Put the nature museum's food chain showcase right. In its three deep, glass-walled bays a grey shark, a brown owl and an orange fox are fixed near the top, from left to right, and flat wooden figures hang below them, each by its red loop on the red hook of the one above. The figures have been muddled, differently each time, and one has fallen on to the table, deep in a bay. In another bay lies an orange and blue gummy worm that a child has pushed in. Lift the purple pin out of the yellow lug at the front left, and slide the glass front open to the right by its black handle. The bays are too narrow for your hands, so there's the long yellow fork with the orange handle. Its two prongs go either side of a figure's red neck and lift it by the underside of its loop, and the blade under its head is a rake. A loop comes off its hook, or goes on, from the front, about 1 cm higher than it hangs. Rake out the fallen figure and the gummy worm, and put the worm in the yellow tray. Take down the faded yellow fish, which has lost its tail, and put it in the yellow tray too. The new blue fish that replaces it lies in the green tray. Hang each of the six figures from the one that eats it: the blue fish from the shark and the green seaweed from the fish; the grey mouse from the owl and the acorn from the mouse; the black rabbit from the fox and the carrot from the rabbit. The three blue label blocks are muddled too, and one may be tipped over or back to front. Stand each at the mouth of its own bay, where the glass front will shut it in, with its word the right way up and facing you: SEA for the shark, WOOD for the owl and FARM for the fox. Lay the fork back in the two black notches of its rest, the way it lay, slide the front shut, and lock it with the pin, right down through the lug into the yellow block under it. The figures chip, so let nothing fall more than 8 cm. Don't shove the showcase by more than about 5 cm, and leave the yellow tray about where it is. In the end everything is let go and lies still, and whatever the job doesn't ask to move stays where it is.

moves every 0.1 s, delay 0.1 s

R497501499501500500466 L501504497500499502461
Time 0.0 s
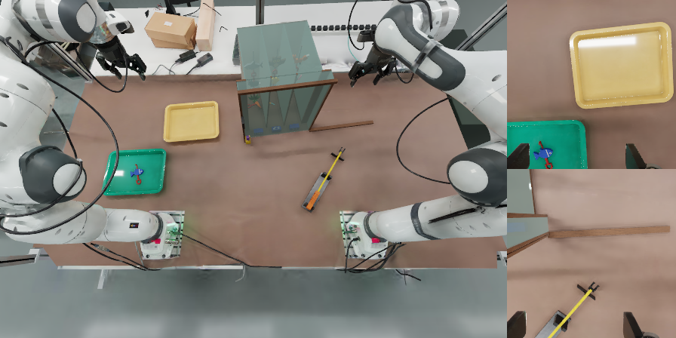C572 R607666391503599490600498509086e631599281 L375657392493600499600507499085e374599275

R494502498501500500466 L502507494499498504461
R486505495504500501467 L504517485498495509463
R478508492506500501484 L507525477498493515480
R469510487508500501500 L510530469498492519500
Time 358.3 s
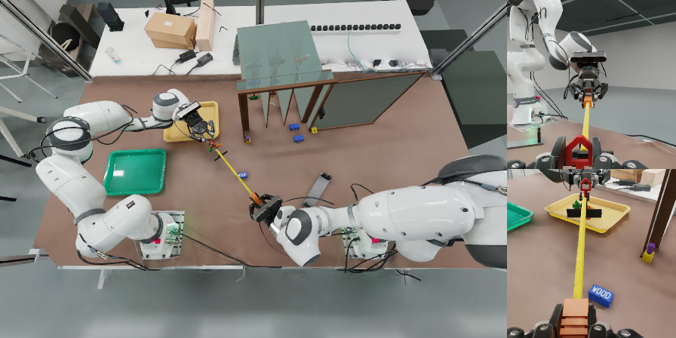C572 R494716287447553566578499563022e612599259 L445709349563498422422500437025e334654322

L498497498
hold
hold
L502501501
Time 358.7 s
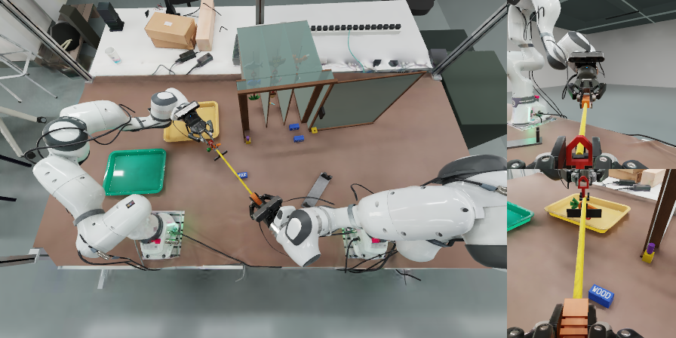C572 R494716287447553566578499563022e612599259 L444708348562499422422500438025e334653321

L502501502
L502501502
L502500502
L501500502
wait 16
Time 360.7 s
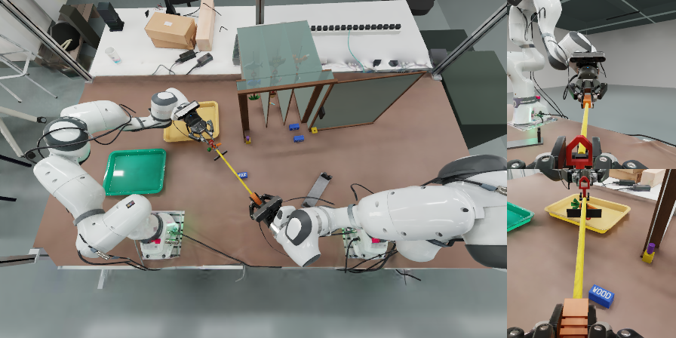C572 R494715287447553566578499563022e612599259 L444708349563498422422501437025e334653322

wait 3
L500499498
L500498497
L501497496500501500490
L502495495501502500490
L503495494
L503495493
L503496492500503500490
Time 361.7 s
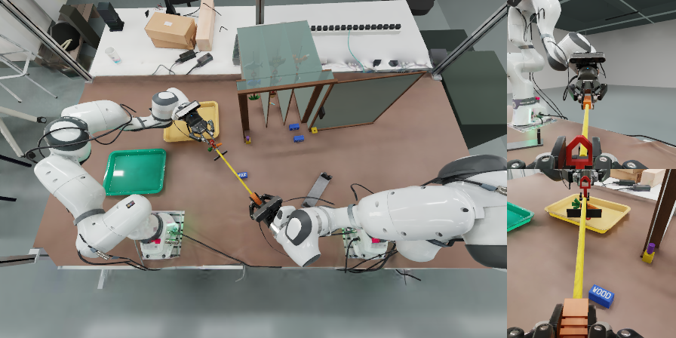C572 R494715287447553566578499563022e612599259 L445707348562498422422501438025e334654322

L503497491
L503498490
L503498490499503500490
L501498491
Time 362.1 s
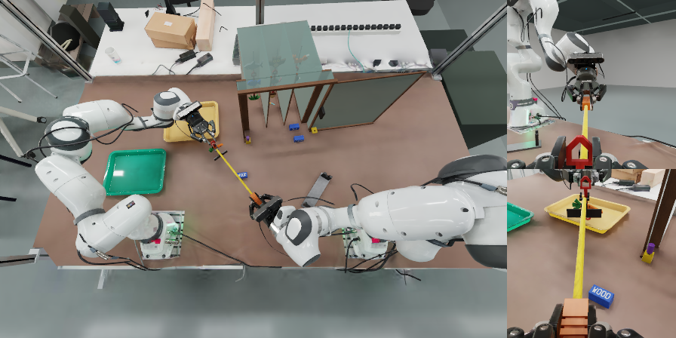C572 R494715287447553566578499563022e612599259 L447707347561498421421502439025e335653322

L500498492
L499498494
L498498494
L498498495
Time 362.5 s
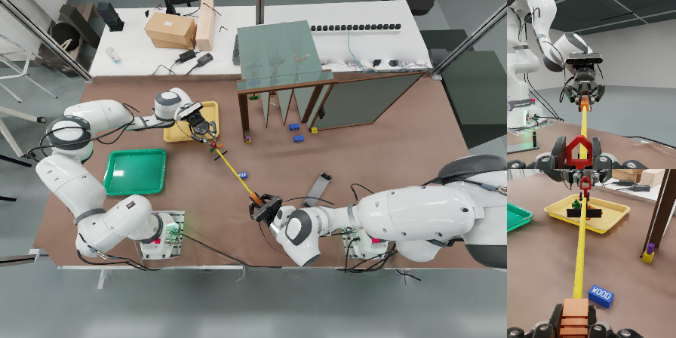C572 R494715287447553566578499563022e612599259 L447707346560498420420502440025e336653323

L498499495
L499499496
L499499497
L499499498
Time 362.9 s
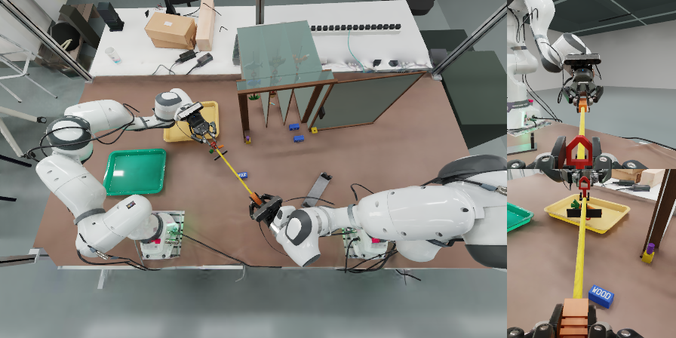C572 R494715287447553566578499563022e612599259 L447707346559498420420501441025e336653323

hold
hold
L498499500
L498499500
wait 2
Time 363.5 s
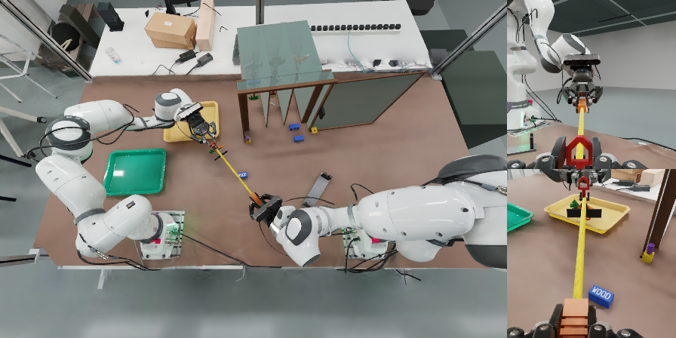C572 R494715287447553566578499563022e612599259 L447707345559497420420501441025e335653322

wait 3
L501502500
L501504501
L501507501
L501509501499500501490
L501512501
L502514502498499501490
